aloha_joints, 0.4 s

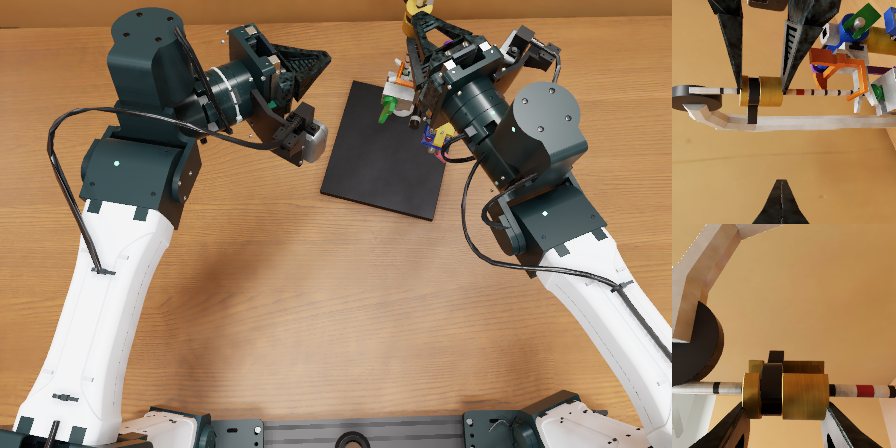R joints 22 79 65 15 -8 91, 422 -61 413, 88 48 3, 3 2 -100, 37. L joints -12 85 86 -19 46 99, 391 48 417, 51 -84 -21, -17 14 -98, 0. Camera 34 43 928, 32 -1 -95, -3 -100 0
[-0.210, 1.479, 1.506, -0.333, 0.794, 1.730, 0.00, 0.387, 1.379, 1.137, 0.270, -0.138, 1.580, 0.40]

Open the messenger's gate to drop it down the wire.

[-0.207, 1.319, 1.414, -0.457, 0.683, 1.797, 0.00, 0.404, 1.378, 1.140, 0.266, -0.182, 1.582, 0.00]
